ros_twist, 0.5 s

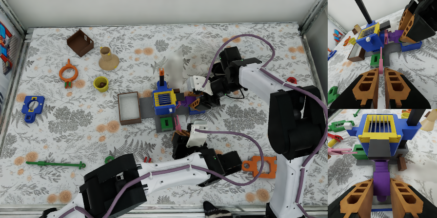R 398 -96 50, -8 76 -65, 99 11 1, 28. L 274 -49 69, 83 32 -47, 14 -92 -37, 6. Camera 5 -2 845, 42 0 -91, -1 -100 -1

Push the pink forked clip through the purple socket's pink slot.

right_twist: {linear: {x: 0.007, y: 0.002, z: 0.003}, angular: {x: 0.01, y: -0.01, z: 0.00}}
right_gripper: {position: 0.016}
left_twist: {linear: {x: 0.000, y: -0.001, z: 0.000}, angular: {x: -0.01, y: 0.00, z: 0.00}}
left_gripper: {position: 0.000}
